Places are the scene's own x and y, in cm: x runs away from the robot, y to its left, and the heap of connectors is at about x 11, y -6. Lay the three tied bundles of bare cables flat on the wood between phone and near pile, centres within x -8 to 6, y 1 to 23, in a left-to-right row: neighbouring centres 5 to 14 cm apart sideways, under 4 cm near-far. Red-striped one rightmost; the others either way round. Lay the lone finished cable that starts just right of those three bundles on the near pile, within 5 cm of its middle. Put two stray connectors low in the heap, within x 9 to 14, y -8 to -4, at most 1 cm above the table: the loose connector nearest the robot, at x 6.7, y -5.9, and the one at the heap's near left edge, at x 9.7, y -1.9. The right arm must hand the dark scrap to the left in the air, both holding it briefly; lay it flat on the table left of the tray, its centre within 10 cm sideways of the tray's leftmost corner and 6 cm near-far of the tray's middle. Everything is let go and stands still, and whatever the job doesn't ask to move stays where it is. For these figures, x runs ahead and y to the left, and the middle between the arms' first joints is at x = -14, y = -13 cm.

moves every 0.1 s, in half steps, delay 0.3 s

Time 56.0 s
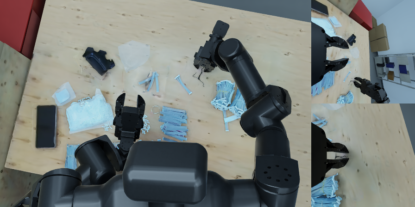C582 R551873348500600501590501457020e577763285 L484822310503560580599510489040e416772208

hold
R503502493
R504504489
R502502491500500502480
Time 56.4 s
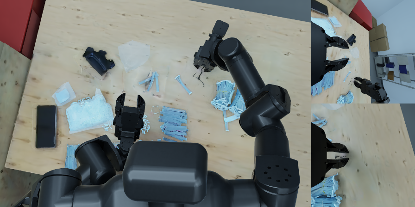C582 R551873348500600500590500457020e577763285 L484822310503560580599510489040e416772208

R501502496500498502480
R504502497498500500487
R502502498500500500495
R502502498500500498495
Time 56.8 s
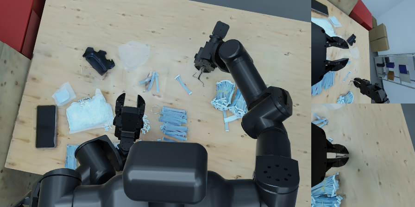C582 R551873347499600501591501458009e578763284 L484822310503560580599510489040e416772208

R502502498500500498495
R502488498
R502476498
R498448502
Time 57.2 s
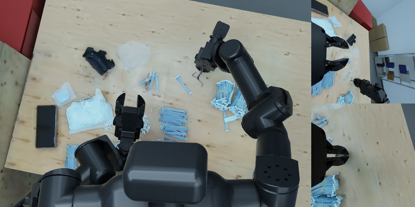C582 R551873347499600501591501458005e579764283 L484822310503560580599510489040e416772208

R497426505
R495450507
R495484505
hold
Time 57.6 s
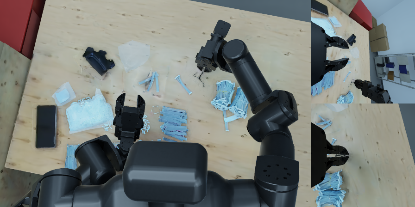C582 R552866345501600499591499458005e583765281 L484822310503560580599510489040e416772208

hold
R499496504
hold
hold
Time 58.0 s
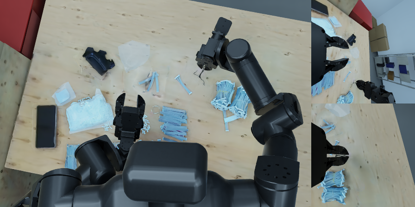C582 R551862346500600500591500458005e586766279 L484822310503560580599510489040e416772208

R486490501500506502495 L504502501
R471482497503514504495 L507502505
R433464488505530507495 L530512517500500500495
R403448482508542511495 L550520529500500500495
R384438479511546514495 L566526536
R388438479510546512495 L567530542
R388440479509546513495e452526464 L556536548
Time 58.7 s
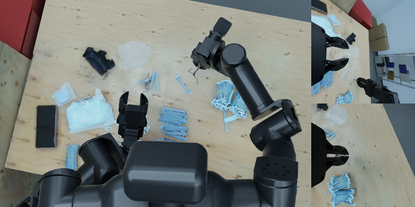C582 R544856346499600504582503443005e584770273 L488823312503560580599510489038e420775210

R388438479509546515495e447518478 L545538555
R420456485508530509495 L525530544
R440474485503516506495 L514520530
R476490492500508502495 L505512513
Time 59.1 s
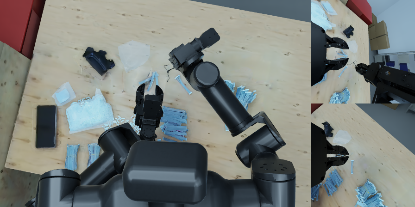C582 R523843343493599513555514418005e575777264 L500830321504560580599509489036e432781218

R487496494e505496507 L503504506
R499502496e512496508
hold
R496498503
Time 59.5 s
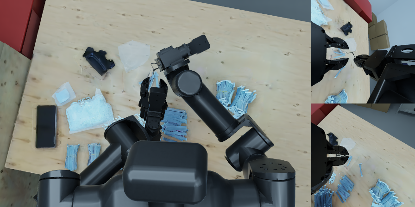C582 R513838341491598516544518412005e569779262 L503833326503560580599510489036e437783222

hold
hold
hold
hold
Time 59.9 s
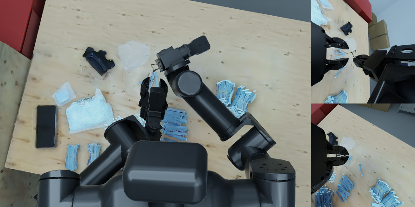C582 R513838341491598516545518412005e570778263 L503833326503560580599510489036e437783222

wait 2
L497502505500500500488
L494504509500500500488
L490506512500500502491
L492508512
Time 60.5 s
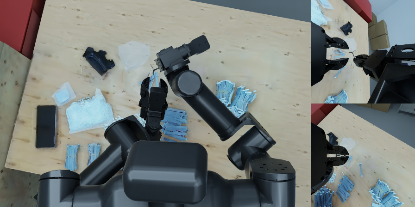C582 R513838341491598516545518412005e570778263 L503833326503560580599510489034e437783222

L496510513
L498508511
L498506511e493500518
L498508513e492498520
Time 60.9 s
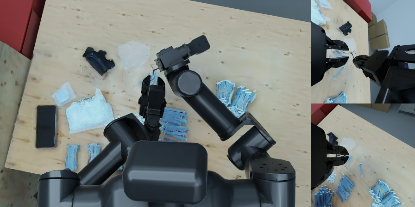C582 R513838341491598516545518412005e570778263 L503835328503560580599510488024e437783224

L498508513
L500508510
L500508510
L500508510
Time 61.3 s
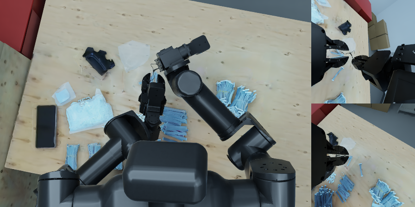C582 R513838341491598516545518412005e570778263 L502836331503560580599510489024e437783227

L499504506500500500476
L498500502500500500476
L498500500500500500485
L498500500500500500493
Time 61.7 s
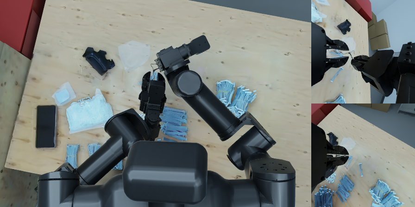C582 R513838341491598516545518412005e570778263 L503838333503560580599510488020e437783228

L498500500500500500493
L498500500500500500493
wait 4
R500500498500500500521
R500500498500500500521
R500500500500500500517
R500502500500500498507
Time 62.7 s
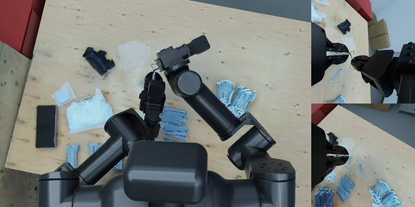C582 R513838341491598516545518412006e570778263 L503838333503560580599510488007e437783228

hold
hold
hold
hold
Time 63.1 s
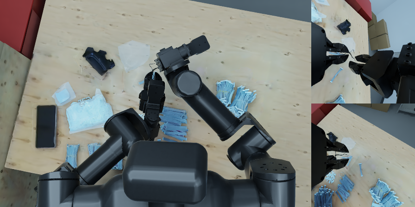C582 R513838341492598516545518412025e570778263 L502838333503560580599510488006e437783228

R509490502
R515482503
R525470505500494500517 L498506488
R534464506502486498517 L496514478
R534478506503468495527 L467528474498500498494
R524498496501454496519 L439536477
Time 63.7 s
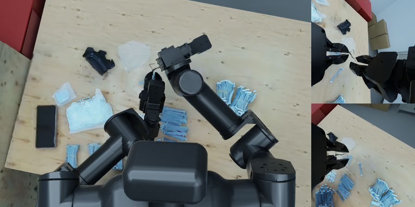C582 R515836341491599515545517412027e573777265 L502838333503559580599510488006e436783228

R524514489500446492512e561460531 L394534502494500499494
R524520487500438492500e556454538 L374530522491500496494
R528522488500436490500 L355522542493498497494
R528524488500436490500 L359524539492498500494
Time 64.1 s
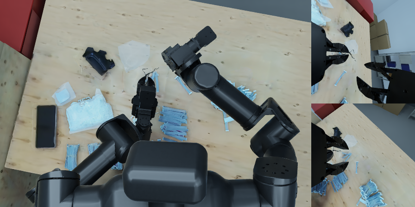C582 R520833340490599512567516427053e586771271 L494843329505561579599509487006e430781225

R524524487500436492500 L356524538492498500494
R526524487499438492500 L355522542493500497494
R526522487498438490500e498456545 L353522542494500499494e461474507
R526522489498436490500e490458545 L353522542494498499494e472480512
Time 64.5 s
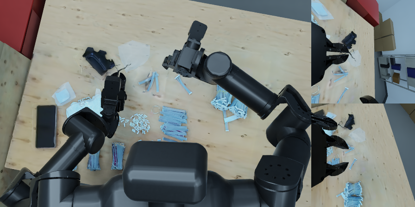C582 R523838336490599508594512467055e594762278 L467848335507565575599505487006e415774225

R527520491500438490500 L360528535493496497494
R522520490499442492500 L362532536494498499494
R518520486499442492500 L391546529
R520520488499442492500 L415560522498498500494
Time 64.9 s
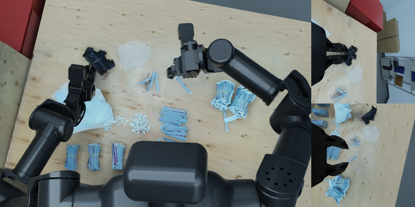C582 R528843333494600503599506513055e594755286 L439853343510569572599501485006e407769228

R514514489499456494500 L452566507
R511508494499472496500 L467558506
R504504497500486498500 L486538503
L494520501
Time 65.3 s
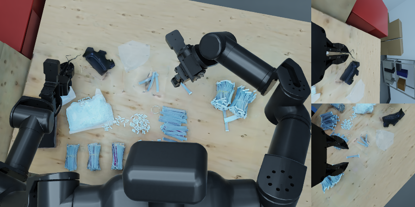C582 R532847330498600500585502552055e589750292 L420863348511570570599500485006e407768234

L498506502500498500514
L498502500500498500514
L500502500500500500511
L502502500500500500505
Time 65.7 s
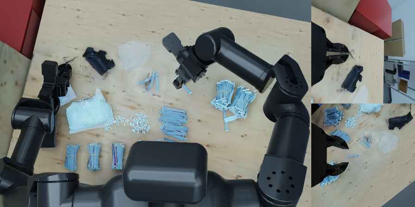C582 R532848329499600500580501560055e587749293 L417870349510571570599500486007e410771238

hold
hold
hold
hold
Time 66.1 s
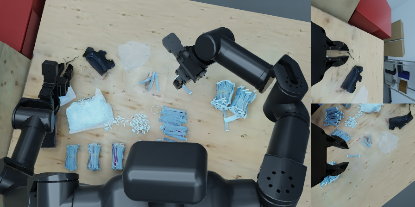C582 R532848329499600500580501560055e587749293 L417870349510570570599500486019e410771238

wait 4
R500510500 L500494498
R500520500 L500488498
R499540496 L497468496500500500521
R499560494 L497452494500500500521
R500564492 L500438488502500500538
R503554493 L504436481502502500529
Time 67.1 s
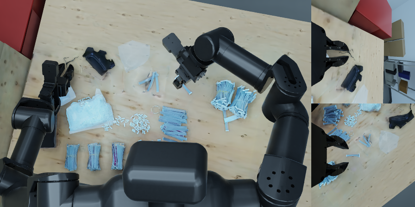C582 R532851330499600500580500560055e586750293 L417869348510571570599500486022e409770236

R501542496 L504446479500502500518
R501526496 L503456483500500500506
R499516494 L504464487
R499512496 L502470487
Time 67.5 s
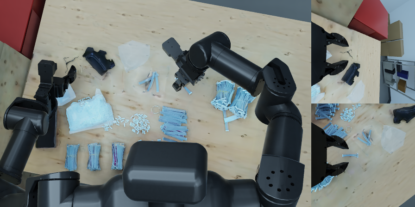C582 R532862330499600500580501560055e582752292 L417858345510571570599500486060e402765231

R499510496 L500476490
R500510498 L501480494
R500508498 L501484496
R499504496 L499484496e497498486
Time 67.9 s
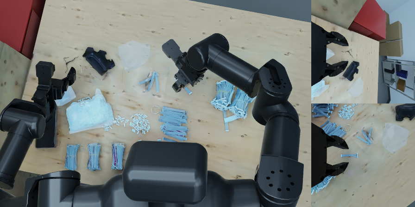C582 R532865330499600500580501560055e580753292 L418851342510571569599499487062e398761227

R499502496 L499484494e497496486
R499502496 L501482496
L499484496
L498490500
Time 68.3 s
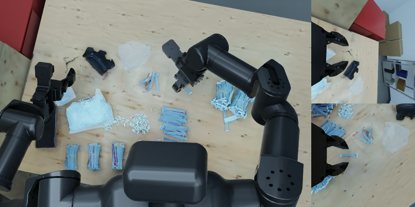C582 R533866330499600500580501560055e580753292 L418849341510571569599500486062e397760225

L498496502
L500496502
L500496502
L500496502
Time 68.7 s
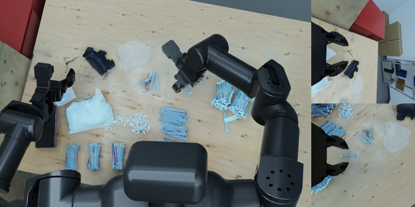C582 R532866329499600500580501560055e580754292 L418847340510571569599500486062e396759224

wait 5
R498508500500498500470
R498516500500498500470
R500522498500496498478
R502524498500496498492
R502522498
R504522499
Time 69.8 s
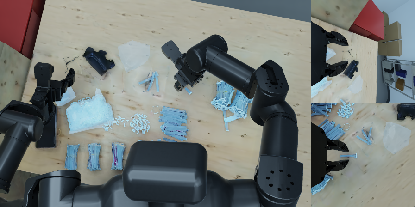C582 R532868329499600500579501561031e578754292 L418847340510571570599500486062e396759224

R504516497
R502508498
R502506500
R500506500
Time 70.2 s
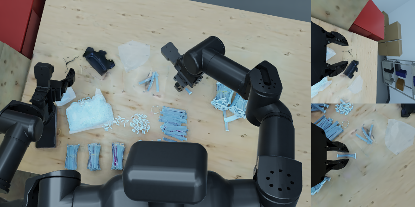C582 R532872329499600500579501562027e576755292 L418847340510571570599500486062e396759224

R502504500
R502504498
R502504498500500500473
R502504498500500500473
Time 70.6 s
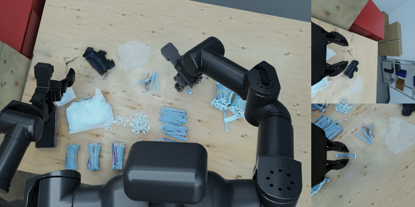C582 R532873329499600500579501562027e575755292 L418847340510571570599500486062e396759224

R506504499500500498482
R506504499500498498491
R506504499500498498491
R506504499500500498491
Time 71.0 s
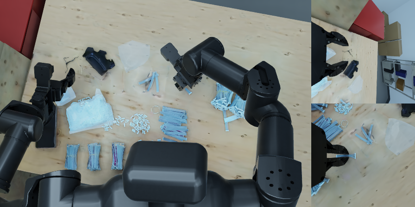C582 R531873329499600500579501562009e575755292 L418847340510571570599500486062e396759224

R506488499
R506472499
R499444494
R492422489
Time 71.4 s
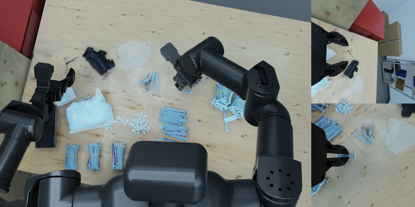C582 R532873329499600499579501562009e575755292 L418847340510571570599500486062e396759224

R491448496
R494482503
hold
hold
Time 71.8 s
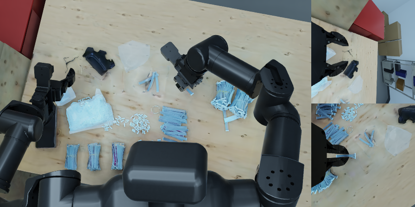C582 R532862327500600499579500562009e582753292 L418847340510571570599500486062e396759224

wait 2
R491498487
R484498470
R467500433
R455498405
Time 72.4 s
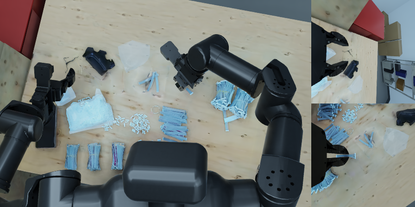C582 R531861327500600500579500562009e583753291 L418847340510571570599500486062e396759224

R441498385
R441500381
R440500379e499554441
R442498377e494554438
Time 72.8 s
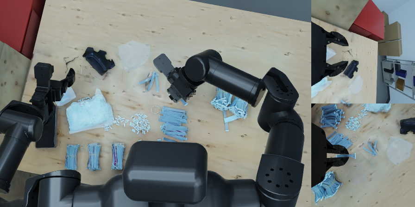C582 R525860313501600500579499562009e585758286 L418847340510571570599500486062e396759224

R432496368
R430494367
R437502372
R445506380
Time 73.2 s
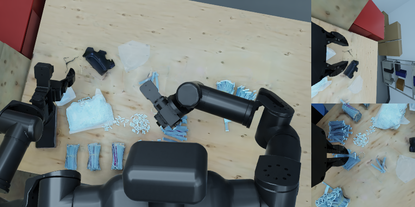C582 R513859291501600501579499561009e585768276 L418847340510571570599500486062e396759224

R461520404
R470530418
R485536444
R490536459e488506492
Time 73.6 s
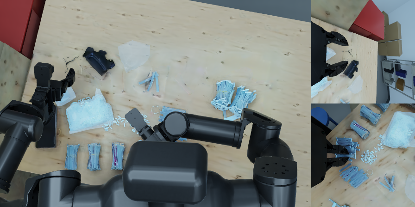C582 R502860268500600500579500561009e580775266 L418847340510571570599500486062e396759224

R498526480e494500503
R501514494
R500506500502500500517
R500502498500500500517
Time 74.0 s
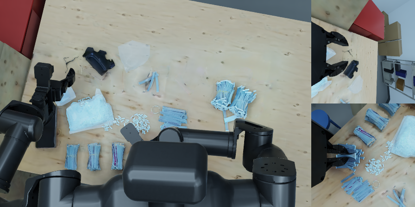C582 R498866258499600499579501562009e577778261 L418847340510571570599500486062e396759224

R499502496500500500514
R499502496500500500506
R499502496
R499502496
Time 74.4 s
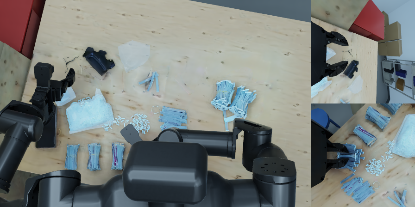C582 R498867258500600500579500561022e576778262 L418847340510571570599500486062e396759224

hold
hold
hold
hold
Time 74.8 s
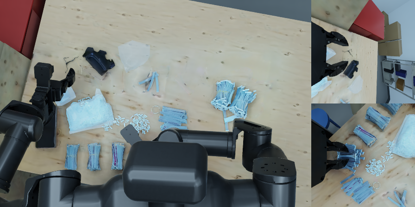C582 R498867258500600500579500562025e576778261 L418847340510571570599500486062e396759224

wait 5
R500488500
R500476500
R504452511500500502527
R510436522500500502527
R524430550502500502538
R533430567502500502525e543462555
